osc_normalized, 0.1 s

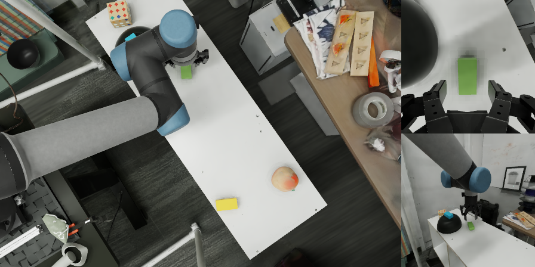R 692 103 75, 0 0 -100, 89 -46 0, 56. Camera 607 -137 1026, 2 4 -100, 86 -50 0

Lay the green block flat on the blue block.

[0.000, 0.000, -0.038, 0.000, 0.000, 0.000, -0.32]
